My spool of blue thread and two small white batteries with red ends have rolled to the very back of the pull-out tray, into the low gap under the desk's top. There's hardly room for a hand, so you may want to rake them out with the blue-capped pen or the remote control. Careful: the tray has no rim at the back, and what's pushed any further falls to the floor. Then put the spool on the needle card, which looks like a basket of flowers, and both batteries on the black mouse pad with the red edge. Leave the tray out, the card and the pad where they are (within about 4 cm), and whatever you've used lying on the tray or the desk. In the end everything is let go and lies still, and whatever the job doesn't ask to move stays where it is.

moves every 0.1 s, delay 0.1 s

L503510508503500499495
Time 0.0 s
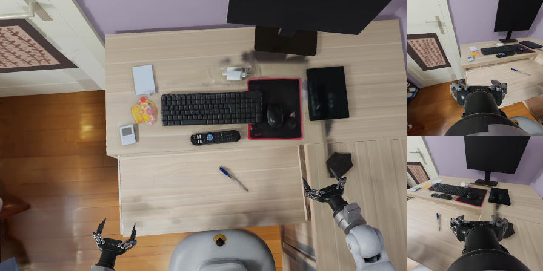C581 R597831273476556579595497532103e642782132 L426828230513560579598502482102e439779087

L507519515505500499495
L508527518506500498491e494511509
L508527519506500498493e492512510
L508529518505500498491
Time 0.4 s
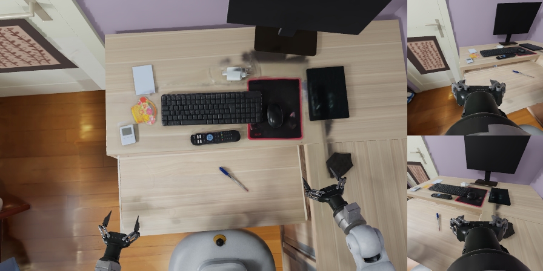C581 R597831273476556579595497532103e642782132 L428834236514554583598502482096e439783089

L508527519506500498494
L508528519507500498491
L508529519506500498493
L508530518506500497490e497519517
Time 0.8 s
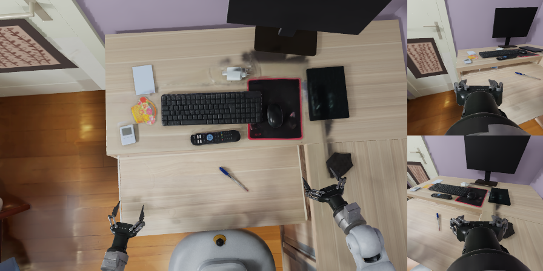C581 R597831273476556579595497532103e642782132 L432846245516544588598502481084e439791095

L507529519506500498493e496518518
L507531518505500498491
L507529519506500498494
L504519510503500499500
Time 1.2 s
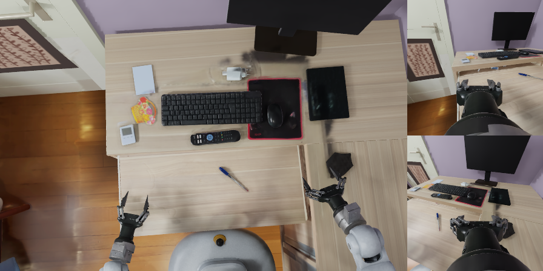C581 R597831273476556579595497532103e642782132 L436856253517534592598501481073e439799103

L504518508502500499493
L505516512504500499494e495510514
L506519512504500499500e494510515
L502512506
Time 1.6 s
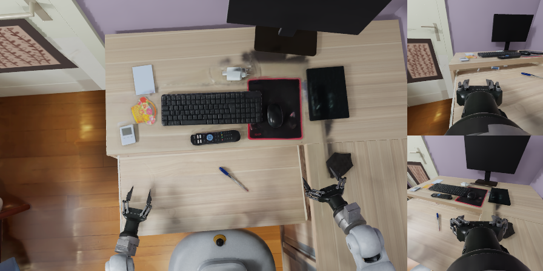C581 R597831273476556579595497532103e642782132 L438863258518529594598501481066e439804108

L502510505501500499494
L502508506502500499494
L504509506
L504509504501501500500e495503507
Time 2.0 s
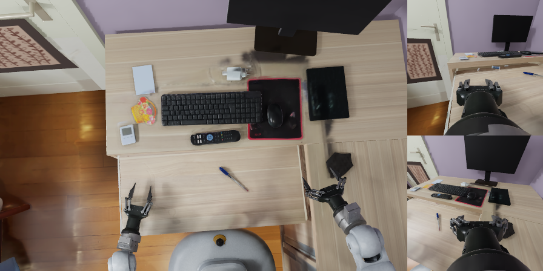C581 R597831273476556579595497532103e642782132 L438867260518526595598500481060e439807112

L503506504e493502507
L500506504501500500500
L501505505
L502506504502500499500
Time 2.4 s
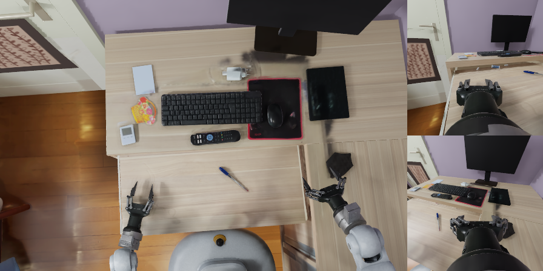C581 R597831273476556579595497532103e642782132 L439870262519525595598501481060e438808114

L502504503
L502504501e495500502
Le495498501
hold
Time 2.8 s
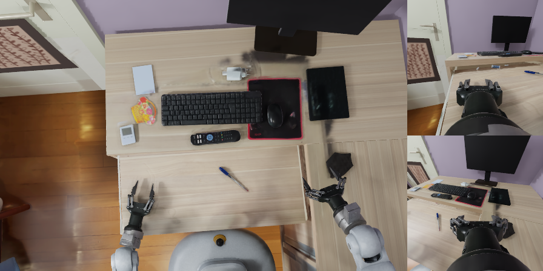C581 R597831273476556579595497532103e642782132 L440871263519523596598500481060e437809116

hold
hold
L502501513500501500500
L505502525500503500500
L506501532500504500492
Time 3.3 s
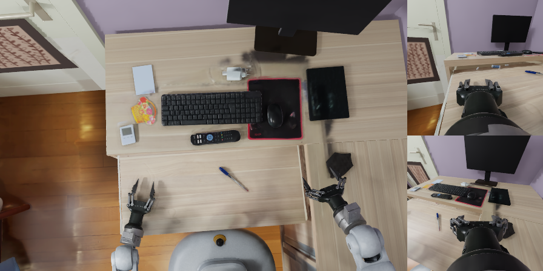C581 R597831273476556579595497532103e642782132 L441871266520523595598500480060e436810118

L505504531500503500492
L503504518500502500495
L504504515499502500495
L504505518499503501500
